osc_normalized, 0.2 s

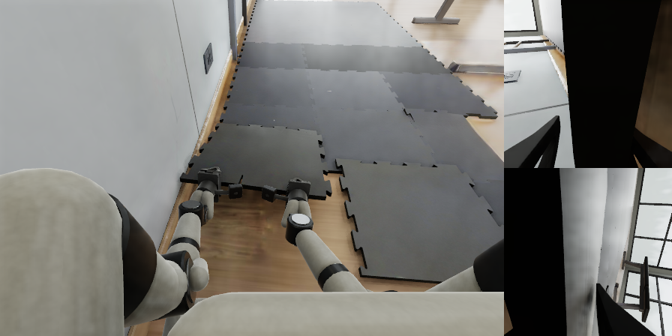R 614 -90 115, 93 -14 -34, 34 -5 94, 21. L 651 186 115, 93 -14 -33, -33 6 -94, 47. Base. Camera 64 60 750, 70 0 -71, 0 -100 0

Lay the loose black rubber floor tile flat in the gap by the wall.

[0.000, 0.004, -0.003, 0.000, 0.000, 0.000, 1.00, 0.005, 0.001, 0.009, -0.005, -0.008, 0.003, 0.97, 0.000, 0.000, 0.000]
